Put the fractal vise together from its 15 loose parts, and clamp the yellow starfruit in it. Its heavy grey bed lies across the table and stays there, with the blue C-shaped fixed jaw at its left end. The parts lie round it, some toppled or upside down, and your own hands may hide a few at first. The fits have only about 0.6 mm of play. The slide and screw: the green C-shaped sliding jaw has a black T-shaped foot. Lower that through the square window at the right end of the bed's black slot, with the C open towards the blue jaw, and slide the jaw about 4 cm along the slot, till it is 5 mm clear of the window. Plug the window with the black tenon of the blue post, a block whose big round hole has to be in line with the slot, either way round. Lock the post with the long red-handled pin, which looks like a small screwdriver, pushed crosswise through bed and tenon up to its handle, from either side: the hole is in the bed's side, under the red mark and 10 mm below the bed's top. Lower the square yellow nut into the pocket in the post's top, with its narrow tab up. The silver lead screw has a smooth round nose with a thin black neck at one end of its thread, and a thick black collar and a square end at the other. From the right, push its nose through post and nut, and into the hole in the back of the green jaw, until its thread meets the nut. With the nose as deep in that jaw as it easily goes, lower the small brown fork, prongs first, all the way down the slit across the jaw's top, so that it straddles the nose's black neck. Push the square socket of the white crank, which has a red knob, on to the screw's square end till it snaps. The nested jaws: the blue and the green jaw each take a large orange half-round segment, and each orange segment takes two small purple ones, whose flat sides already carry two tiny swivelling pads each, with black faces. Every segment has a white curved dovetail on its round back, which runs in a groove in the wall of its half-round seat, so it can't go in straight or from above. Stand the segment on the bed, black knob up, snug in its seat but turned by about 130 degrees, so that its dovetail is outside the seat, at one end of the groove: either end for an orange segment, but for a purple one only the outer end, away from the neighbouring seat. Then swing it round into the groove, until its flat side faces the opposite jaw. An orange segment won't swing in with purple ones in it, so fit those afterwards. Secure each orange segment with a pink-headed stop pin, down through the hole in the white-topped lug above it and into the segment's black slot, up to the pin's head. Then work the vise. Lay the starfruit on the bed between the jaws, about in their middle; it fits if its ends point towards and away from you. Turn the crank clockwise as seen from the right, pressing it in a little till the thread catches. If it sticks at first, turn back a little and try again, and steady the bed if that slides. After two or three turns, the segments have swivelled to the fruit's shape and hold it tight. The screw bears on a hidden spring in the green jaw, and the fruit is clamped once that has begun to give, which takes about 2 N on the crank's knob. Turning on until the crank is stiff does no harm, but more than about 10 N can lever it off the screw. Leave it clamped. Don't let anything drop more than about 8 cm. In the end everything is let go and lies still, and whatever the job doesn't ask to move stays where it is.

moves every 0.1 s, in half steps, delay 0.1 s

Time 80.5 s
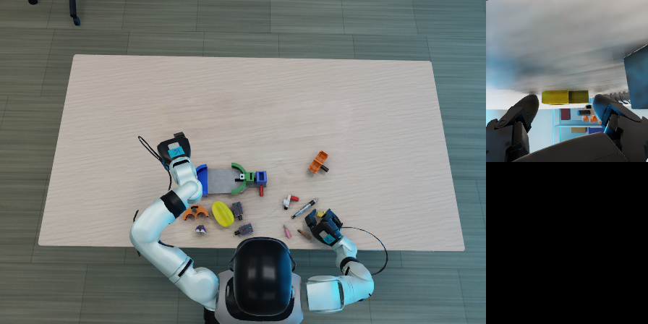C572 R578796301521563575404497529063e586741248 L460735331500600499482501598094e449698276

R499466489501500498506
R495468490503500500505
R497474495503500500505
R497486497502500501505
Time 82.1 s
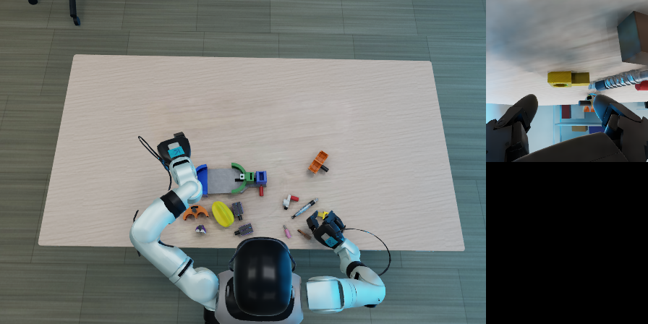C572 R578790299521563575404498529064e591736244 L460735331500600499482501598094e449698276

R497486503497518503461
R490480505494544510471
R488478508493566518486
R482482511490586523495
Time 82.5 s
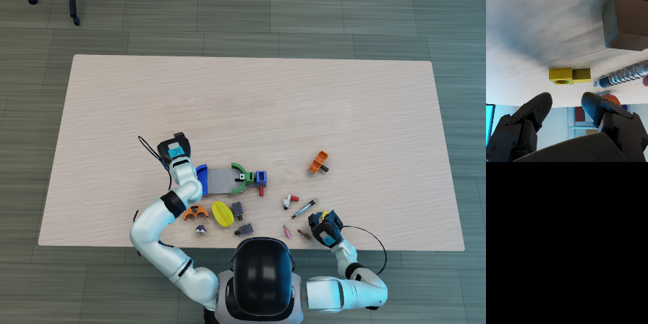C572 R578788299535567566414496550030e591736243 L460735331500600499482501598094e449698276

R483486514491596526500
R482492511488598526500
R487490512490598523500
R490492512489598522500
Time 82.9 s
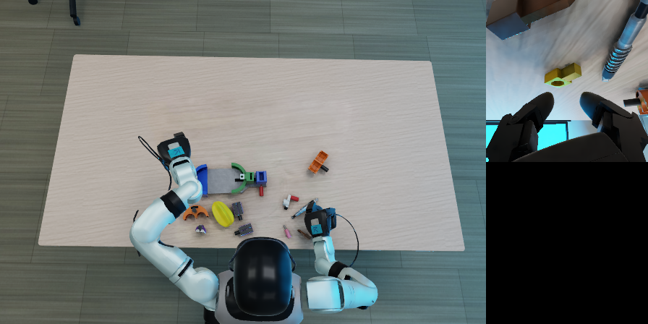C572 R575787301553577536452493587030e586742244 L460735331500600499482501598094e449698276

R491494511489598522500
R498502509490588518500
R496510505491578516500
R504516501495552509500
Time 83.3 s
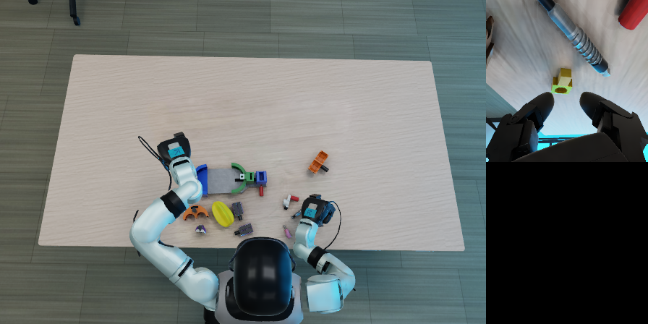C572 R573788303551586494514499599030e574749253 L460735331500600499482501598094e449698276

R506516502497530503500
R503510503500512500500
R496504505
R495498506
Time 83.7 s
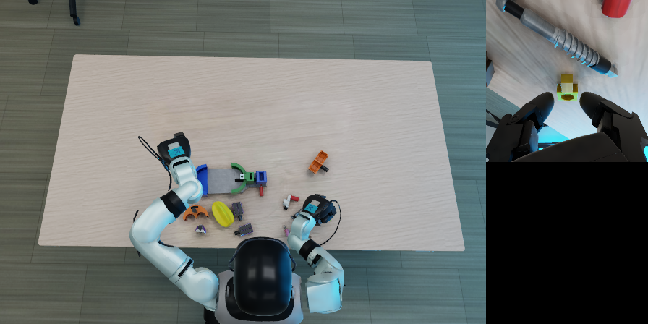C572 R575791303549586485528501596030e569751256 L460735331500600499482501598094e449698276

R491496508
R491496508
R491496508
R493498505
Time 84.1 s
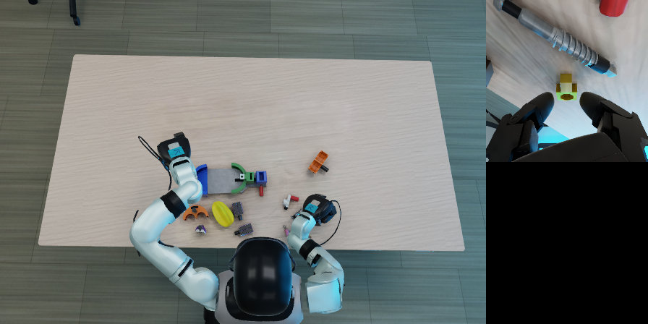C572 R575790303548586485528501596030e569751256 L460735331500600499482501598094e449698276

R495498503
R496498502
R496498502
hold
